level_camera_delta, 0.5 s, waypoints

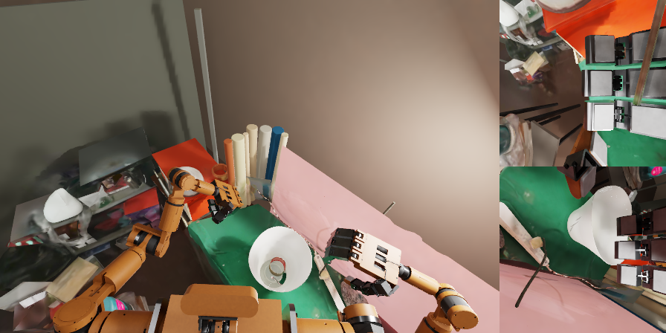R 367 867 257, -11 99 1, 24 3 -97, 61, tips -132 -49 135, -163 -118 131, -140 -147 129, -116 -172 116. L -141 978 517, -73 56 -40, 0 59 81, 5, tips -135 70 118, -104 76 110, -79 100 109, -57 124 98. Camera 1210, 2 75 66, 100 -3 0

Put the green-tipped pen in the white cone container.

R500500500500500500499t500500500i500500500m500500500r500500500 L550470420504518497499t500500500i499501500m500500500r500501500
